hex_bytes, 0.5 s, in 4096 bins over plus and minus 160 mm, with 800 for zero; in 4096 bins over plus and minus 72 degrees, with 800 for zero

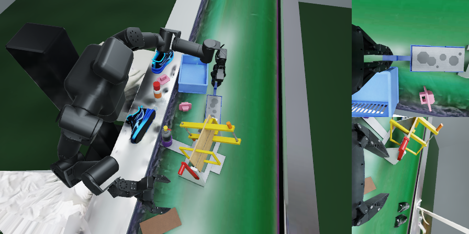R -21 971 180, 82 57 1, 2 -2 -100, 108. L 261 1112 926, -1 100 -4, -99 -1 14, 18. Camera 1197, -1 86 52, 100 1 0

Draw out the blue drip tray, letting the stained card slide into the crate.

8008008008008008000004109AE4AB80E7F17D7FFF
